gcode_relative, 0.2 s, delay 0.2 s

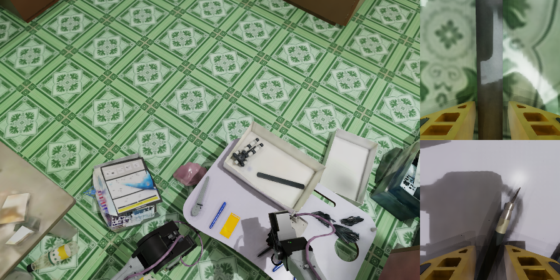R 314 -232 278, 25 -12 -96, -47 -88 -1, 23. L 254 160 12, 32 17 -93, 47 -88 0, 26. Camera 159 -15 1321, 42 7 -91, 17 -99 0

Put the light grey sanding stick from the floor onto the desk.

T1 G91 G1 X0.0 Y0.0 Z0.0 A-0.1 B0.2 C0.0 S14.3
T2 G91 G1 X0.0 Y0.0 Z0.0 A0.0 B0.0 C0.0 S18.2
